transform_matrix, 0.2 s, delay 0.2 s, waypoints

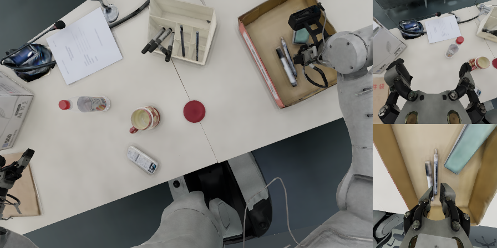R 392 -549 67, 23 13 -97, -2 -99 -14, 16. L 459 348 319, 78 -20 -59, -26 -96 -2, 120. Camera 349 -298 771, -3 24 -97, -39 -90 -21
right matrix: 0.973 -0.020 0.229 0.392 -0.051 -0.991 0.127 -0.549 0.224 -0.135 -0.965 0.067; gripper: 0.016
left matrix: 0.563 -0.263 0.784 0.459 -0.170 -0.964 -0.202 0.348 0.809 -0.019 -0.588 0.319; gripper: 0.120

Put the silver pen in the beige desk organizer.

right matrix: 0.974 -0.020 0.225 0.395 -0.049 -0.991 0.125 -0.551 0.220 -0.133 -0.966 0.064
